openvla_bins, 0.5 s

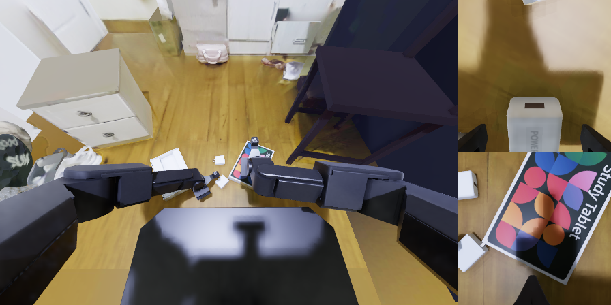R 91 57 606, -1 8 100, 100 0 1, 0. L -141 191 740, 0 51 86, 51 74 -43, 66. Base. Camera 761, 0 -50 -86

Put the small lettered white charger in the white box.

128 128 128 128 128 128 0 127 130 132 128 127 128 172 128 128 128
